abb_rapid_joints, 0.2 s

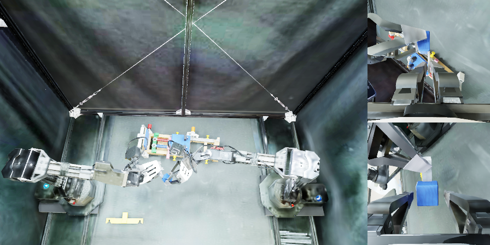R joints -16 9 16 67 33 -31, 31 63 189, -30 77 -57, 71 -21 -67, 49. L joints -4 -16 31 29 51 -131, 50 103 208, 34 -47 -82, -29 77 -56, 3. Camera -215 28 1236, 44 -2 -90, 1 -100 3
T_ROB_R: MoveAbsJ [-16.3,9.0,15.9,67.0,32.8,-31.4], vmax, fine, tool0;
T_ROB_R: g_MoveTo 49.3;
T_ROB_L: MoveAbsJ [-3.6,-16.0,30.8,28.6,50.5,-131.1], vmax, fine, tool0;
T_ROB_L: g_MoveTo 3.3;

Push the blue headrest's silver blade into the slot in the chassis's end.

T_ROB_R: MoveAbsJ [-16.2,8.9,16.1,67.4,32.7,-32.6], vmax, fine, tool0;
T_ROB_R: g_MoveTo 49.7;
T_ROB_L: g_MoveTo 0.0;
